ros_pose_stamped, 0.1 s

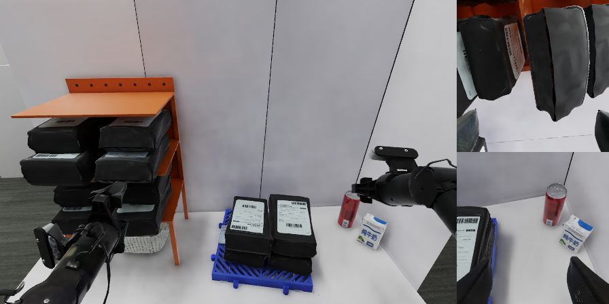R 357 -381 341, 77 -16 -62, -20 -98 1, 55. L 299 197 365, 100 -2 -3, 3 -15 99, 89. Camera -90 -22 683, 89 -2 -45, -3 -100 -1
right_pose: {position: {x: 0.3571, y: -0.3809, z: 0.3415}, orientation: {x: 0.896, y: -0.087, z: 0.433, w: 0.046}}
right_gripper: {position: 0.0553}
left_pose: {position: {x: 0.2986, y: 0.1971, z: 0.3654}, orientation: {x: 0.550, y: 0.463, z: 0.523, w: 0.458}}
left_gripper: {position: 0.0892}

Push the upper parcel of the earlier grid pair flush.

right_pose: {position: {x: 0.3571, y: -0.3808, z: 0.3415}, orientation: {x: 0.896, y: -0.087, z: 0.433, w: 0.046}}
right_gripper: {position: 0.0549}
left_pose: {position: {x: 0.2945, y: 0.2045, z: 0.3772}, orientation: {x: 0.534, y: 0.477, z: 0.506, w: 0.481}}
left_gripper: {position: 0.0904}
